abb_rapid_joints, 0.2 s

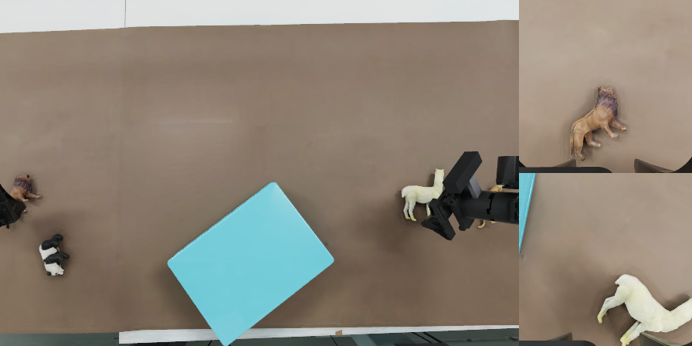R joints -5 122 107 -67 -30 -44, 417 -386 90, 16 49 -86, 68 -68 -26, 74. L joints 25 120 101 -41 5 9, 444 608 80, 48 13 -87, 26 -96 0, 65. Camera 409 8 865, 14 1 -99, -2 -100 -1
T_ROB_R: MoveAbsJ [-4.9,121.9,106.6,-66.5,-29.9,-44.0], vmax, fine, tool0;
T_ROB_R: g_MoveTo 74.0;
T_ROB_L: MoveAbsJ [25.0,120.4,100.9,-41.1,4.5,8.7], vmax, fine, tool0;
T_ROB_L: g_MoveTo 64.8;

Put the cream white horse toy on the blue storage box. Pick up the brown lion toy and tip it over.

T_ROB_R: MoveAbsJ [-8.0,122.0,106.6,-66.2,-33.4,-61.3], vmax, fine, tool0;
T_ROB_R: g_MoveTo 73.9;
T_ROB_L: g_MoveTo 64.3;
